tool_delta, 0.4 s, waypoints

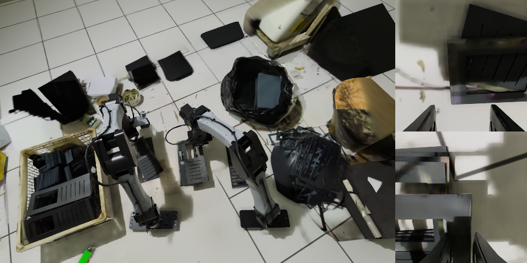R -7 894 407, 1 100 -2, 99 0 17, 21. L -331 886 451, 1 100 -2, 52 -2 -86, 45. Camera 963, -2 88 47, 100 2 0

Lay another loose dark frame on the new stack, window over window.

R504495494501502501486 L497496493501500499501
